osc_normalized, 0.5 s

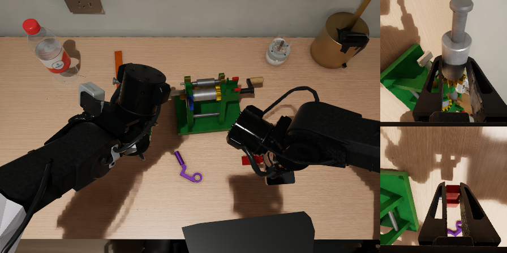R 240 -131 95, 20 -12 -97, -98 4 -20, 14. L 395 113 181, 80 -7 -60, 56 -29 78, 25. Camera 100 56 683, 37 -4 -93, -12 -99 0

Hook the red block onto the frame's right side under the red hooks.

[0.116, 0.188, 0.280, 0.517, 0.228, 0.017, 1.00, 0.000, 0.000, 0.000, 0.000, 0.000, 0.000, 1.00]
